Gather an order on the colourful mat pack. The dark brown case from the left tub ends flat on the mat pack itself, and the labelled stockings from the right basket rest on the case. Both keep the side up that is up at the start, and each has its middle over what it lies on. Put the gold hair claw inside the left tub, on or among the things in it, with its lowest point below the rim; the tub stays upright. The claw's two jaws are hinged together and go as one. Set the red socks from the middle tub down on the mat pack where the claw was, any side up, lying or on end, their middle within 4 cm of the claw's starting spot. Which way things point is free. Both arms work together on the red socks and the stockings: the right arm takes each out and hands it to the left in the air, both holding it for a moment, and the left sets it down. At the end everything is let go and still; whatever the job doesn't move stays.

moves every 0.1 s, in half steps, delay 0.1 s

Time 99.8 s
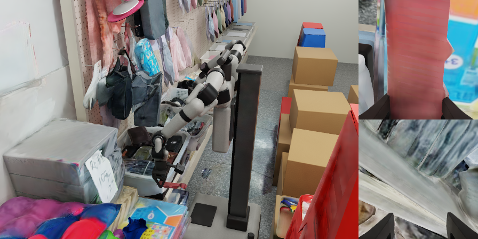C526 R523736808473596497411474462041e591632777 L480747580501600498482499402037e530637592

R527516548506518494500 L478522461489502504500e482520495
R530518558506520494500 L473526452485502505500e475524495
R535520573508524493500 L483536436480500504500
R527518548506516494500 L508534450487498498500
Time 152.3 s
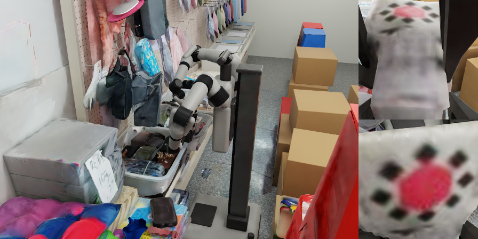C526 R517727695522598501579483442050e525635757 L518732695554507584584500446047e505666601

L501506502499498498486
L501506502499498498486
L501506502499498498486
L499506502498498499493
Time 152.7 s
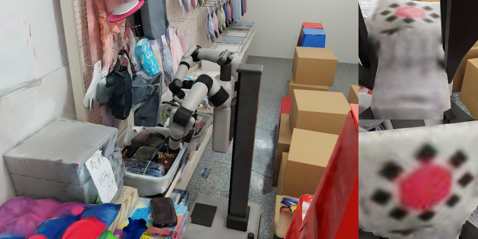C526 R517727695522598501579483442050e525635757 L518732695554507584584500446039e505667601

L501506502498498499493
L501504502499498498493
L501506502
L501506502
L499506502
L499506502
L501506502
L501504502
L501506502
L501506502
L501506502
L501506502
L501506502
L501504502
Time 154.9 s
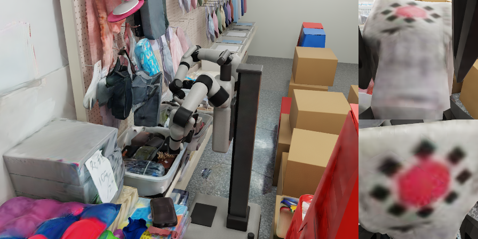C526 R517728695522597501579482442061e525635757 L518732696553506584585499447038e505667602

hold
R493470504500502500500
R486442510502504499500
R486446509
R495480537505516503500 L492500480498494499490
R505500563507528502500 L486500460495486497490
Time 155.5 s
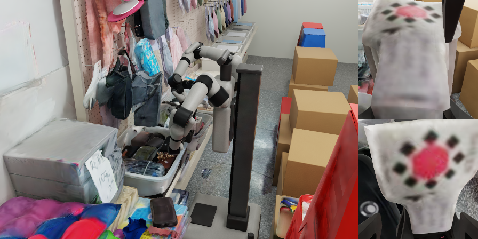C526 R514720697521598501578484439061e529630757 L518733696553506585585499447038e505667601

R503504566509528501500 L487500458496484495490
R502506562509526501500 L485498450496480495490
R503510566509528503500 L478496442496476493490
R505514572511526503500 L480498441496476493490
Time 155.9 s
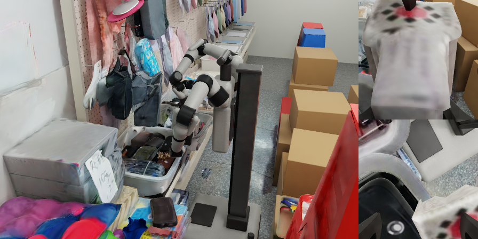C526 R515721708521598502565488425062e536627762 L515733687544508589590495456038e509663598

R503512566509526503500 L482502441494476494490
R503510566509528503500 L483502436494476494490
R507510565509526501500 L483504438494478494490
R507508563507528504500 L484506440494478495490
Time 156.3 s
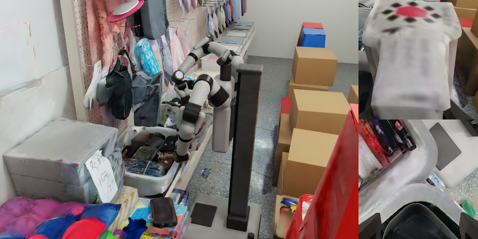C526 R516724722520598505552494415062e545625766 L512733676530510595595490471038e516658594

R504510568510530505500 L485504438494476494490
R507510565509528503500 L488506439494476494490
R505508563507528504500 L488508439494478494490
R507508569507530504500 L487506437494476495490
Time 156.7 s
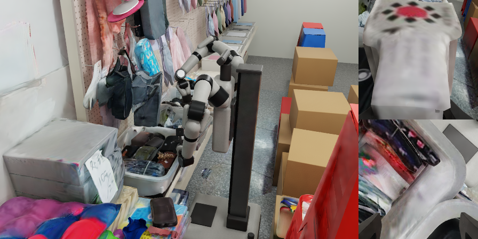C526 R518726734519598507536500407062e553624770 L508734665515512598598486487038e520654591

R508508567509528501500 L490508440493478496490
R507508565509526503500 L492506440493478496490
R508508567508528506500 L487504437493474496490
R512508565507528504500 L488506439493476496490
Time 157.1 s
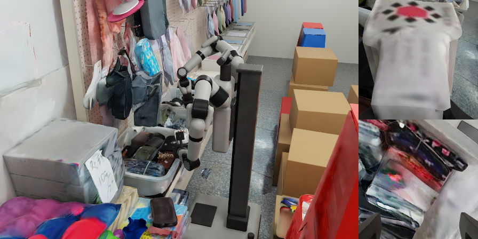C526 R519728746519598509518506402062e559624772 L506734655501516599599483502038e524652590

R510508568509528503500 L494506439493478496490
R510508572509528503500 L491502438493476496490
R512508565507528504500 L496502439493478496490
R514506565507528504500 L496500439491478499490
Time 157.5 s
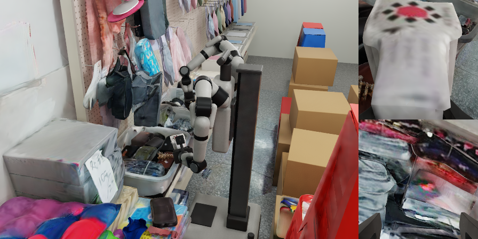C526 R521730760518598511500512401062e566624774 L503735643485521597596481519038e527649589

R517508568507530504500 L495498437491478499490
R514508567507528504500e538514514 L496498439491478499490
R516508566507528504500e538516514 L497498436491478499490
R519510568506528505500 L499496435491478499490
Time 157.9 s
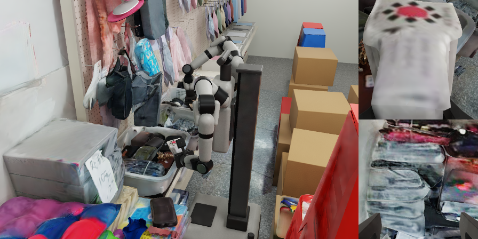C526 R523731772517598513481517403062e573626775 L501735632471526592592482534038e530646589

R518508566506528505500 L500496437491480499490
R517508564506528505494 L500496437489478499490
R520510567507528504494 L499494435489476499490
R524512564507528504488 L500494437489478499490
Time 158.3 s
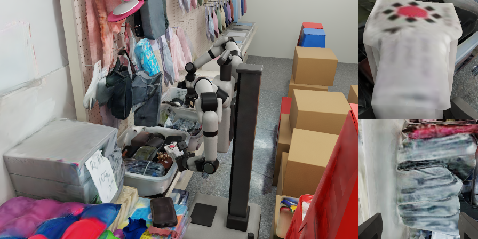C526 R525732785516598515464520409058e578627776 L500734621459532585586483548037e532644589

R525512561506528505488 L498496438489478499490
R524512566506530505488 L497496436489478499490
R525510561505528503488 L498496440491480499490
R526512557504526505488 L498498440489480499490
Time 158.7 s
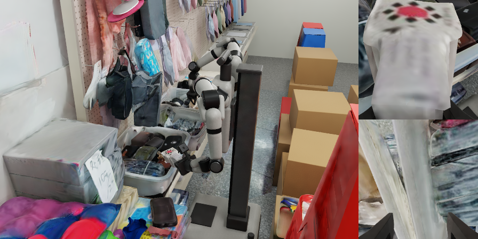C526 R529734799515597518447523419040e581629777 L499734609446537575577486562037e534641590

R525512561506528505493 L498502440489478499490
R526512559506528505500 L497504442489478499490
R526512557506528505500e513514509 L495508443489476499490
R527512561506528506500 L492512440491474499490
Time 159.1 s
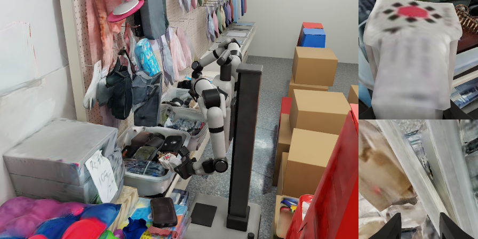C526 R533736811515597519432524431030e582630778 L498735599437542565568490573037e535641590

R528512558506526505500 L496512445491478499490
R531510562507528504500 L494520452491480499490
R524510559507530508500 L489528451493478498490
R521508554507526508500 L490528455493478498490
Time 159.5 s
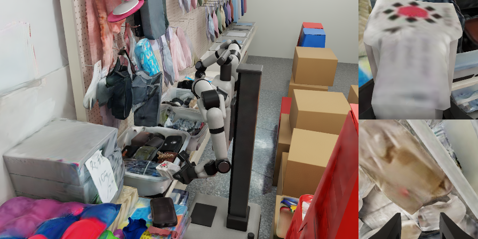C526 R539738823516596522420526445030e584632779 L496737588427546551555494584037e534642589

R525508553506526506500 L490534459494478495490
R526510557507528508500 L485542457494476495490
R523508554509526508500 L486542460494480495490
R530510551508526506500 L483548464494480495490
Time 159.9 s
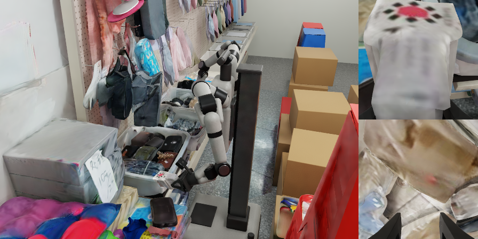C526 R544739835516595525411525462030e583634780 L493744579421550537541496591037e531647589

R532510555509528508500 L481556458494476494490
R527506553508526506500 L483552465496478493490
R530508549508526506500 L484556476496482495490
R532508555509528508500 L484566476496484495490
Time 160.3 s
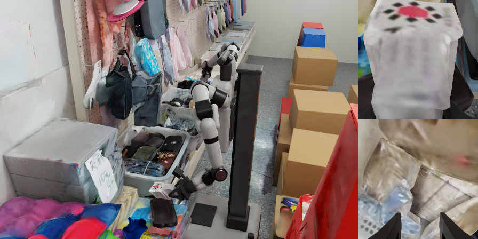C526 R550740845517594528405524480030e582636781 L489753573419553524527499596037e527654588

R529508548509524508500 L486560483497488497490
R529510548509524508500 L491554499499494498490
R528510552511528509500 L494550500
R529508548510524505500 L494540502
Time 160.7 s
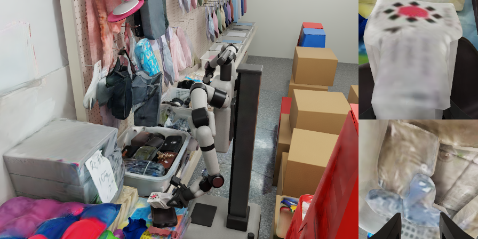C526 R556742856518593532402520499030e580639783 L487764570418555517521500598037e524663589

R530510543508522506500 L497532503
R526512551509526510500 L496526499
R525510547511522507500 L493518498
R512510519505510503500 L496508501500500500524
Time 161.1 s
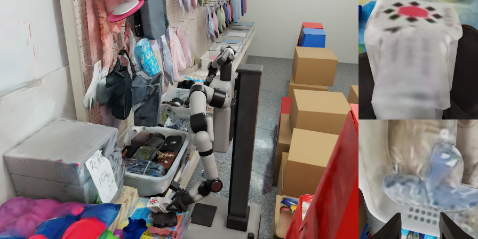C526 R564742867521591536403515518030e578642785 L486770571419556517520499598037e523669589

R494506500 L498504501500498500524
R487502498 L498502501500500500518
R489502497
R489502497
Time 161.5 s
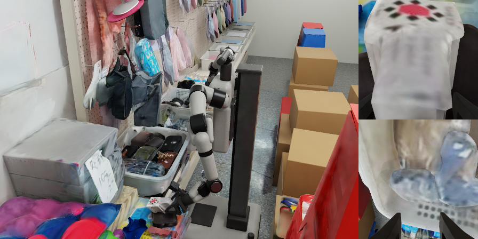C526 R566743868522590537403515521030e577643785 L486771571419555517520500598059e523669589

R489502497
R491502499
R491502499 L520486496
R491500499 L539470490
R489500499 L553448488
R491502499 L554444484
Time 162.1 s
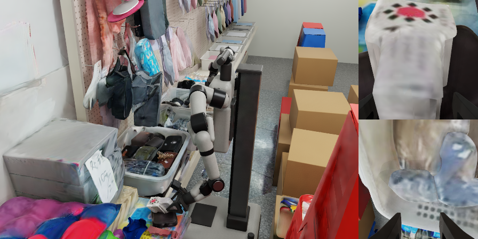C526 R566743868522590537403515521030e577643785 L489767570418555518521499598059e524667589

R491502499 L538444488
R491500499 L517466495
R489500499 L510470499
R491502499 L503466503
